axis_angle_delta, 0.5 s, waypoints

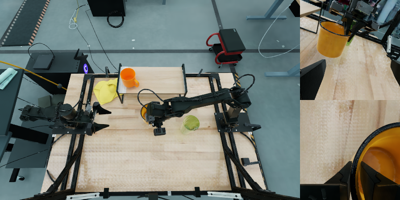R -14 9 127, 2 48 -88, 98 15 10, 9. L -18 231 188, -4 -98 -17, -94 -2 35, 80. Camera -255 19 914, 43 -1 -90, -1 -100 0

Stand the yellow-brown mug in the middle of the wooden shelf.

right position: 5.6 0.7 12.0; rotation: -0.08 -0.04 -1.00 5.1; gripper: 0.0
left position: 0.0 0.0 0.0; rotation: 0.12 -0.83 0.55 0.1
